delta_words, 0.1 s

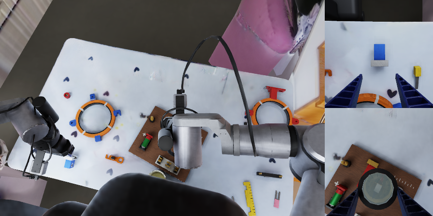R 59 740 237, -1 87 50, 100 0 2, 60. L -378 813 131, -5 97 -23, -98 0 20, 55. Camera 915, 0 93 37, 100 0 0

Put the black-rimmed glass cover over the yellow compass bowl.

R right 0 tipaway 0 close 42 L right 0 open 1
